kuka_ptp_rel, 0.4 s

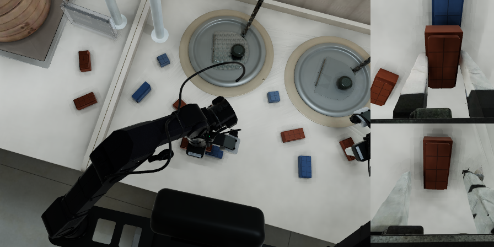R joints -18 116 -82 42 9 -52, 359 -430 49, 12 8 -99, 55 -84 0, 51. L joints -48 129 -105 54 0 46, 279 11 52, -1 -14 -99, -100 7 0, 32. Camera 121 28 967, 22 4 -97, 20 -98 0

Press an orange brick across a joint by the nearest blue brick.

R: PTP_REL {A1 0.30, A2 2.39, A3 3.77, A4 -6.20, A5 0.13, A6 0.78}
R: GRIP(48.1)
L: PTP_REL {A1 -0.70, A2 1.04, A3 0.03, A4 -1.16, A5 0.15, A6 -0.67}
L: GRIP(19.3)
